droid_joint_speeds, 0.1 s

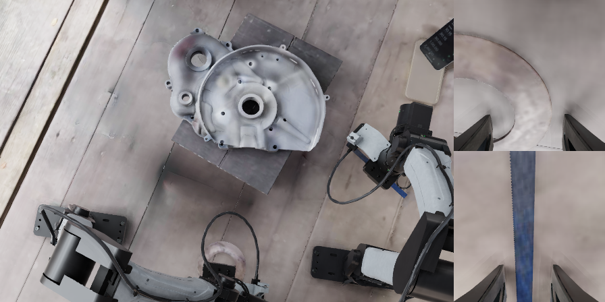R joints -6 90 44 -44 0 -61, 229 -334 13, -1 0 -100, 82 -57 0, 35. L joints -104 110 68 -50 0 -14, -80 -8 13, 1 3 -100, -100 0 -1, 52. Camera 57 -12 1066, 15 2 -99, 15 -99 0

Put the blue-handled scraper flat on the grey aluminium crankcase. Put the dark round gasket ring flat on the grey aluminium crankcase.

[-0.01, 0.02, 0.04, -0.07, -0.01, 0.00, 0.70, -0.02, 0.01, 0.02, -0.02, 0.00, -0.01, 0.52]
